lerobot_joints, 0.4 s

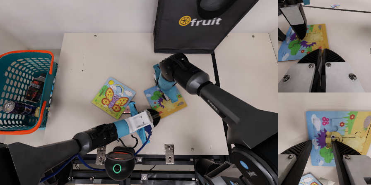R joints 27 109 -73 -3 57 94, 320 -124 18, 5 -2 -100, -90 -44 -3, 47. L joints -58 107 -32 17 -40 -6, 201 -95 21, 32 -80 -50, -93 -36 -2, 4. Camera 143 -26 585, 28 1 -96, 1 -100 -1
{"right_j1.pos": 26.9, "right_j2.pos": 108.6, "right_j3.pos": -73.1, "right_j4.pos": -3.0, "right_j5.pos": 57.5, "right_j6.pos": 94.5, "right_grip.pos": 50, "left_j1.pos": -57.9, "left_j2.pos": 107.1, "left_j3.pos": -31.9, "left_j4.pos": 17.2, "left_j5.pos": -40.3, "left_j6.pos": -6.0, "left_grip.pos": 4}

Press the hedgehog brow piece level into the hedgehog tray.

{"right_j1.pos": 26.9, "right_j2.pos": 108.1, "right_j3.pos": -74.2, "right_j4.pos": -2.9, "right_j5.pos": 58.9, "right_j6.pos": 94.3, "right_grip.pos": 17, "left_j1.pos": -57.9, "left_j2.pos": 108.7, "left_j3.pos": -31.2, "left_j4.pos": 17.3, "left_j5.pos": -37.3, "left_j6.pos": -6.2, "left_grip.pos": 4}
